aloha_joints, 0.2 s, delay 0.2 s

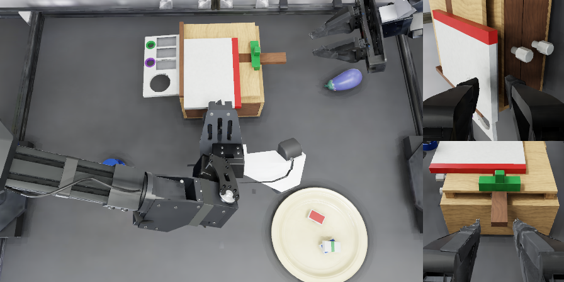R joints -69 3 50 94 63 -140, 236 -180 150, -1 95 -31, 100 1 -1, 29. L joints -9 31 -2 -123 -78 152, 108 -2 123, 83 -3 -56, -56 1 -83, 23. Camera -116 8 679, 30 1 -95, -1 -100 -1
[-0.150, 0.536, -0.028, -2.143, -1.366, 2.655, 0.37, -1.205, 0.047, 0.875, 1.642, 1.104, -2.444, 0.46]

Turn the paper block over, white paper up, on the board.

[-0.144, 0.540, -0.035, -2.148, -1.360, 2.661, 0.38, -1.205, 0.047, 0.875, 1.642, 1.104, -2.444, 0.47]
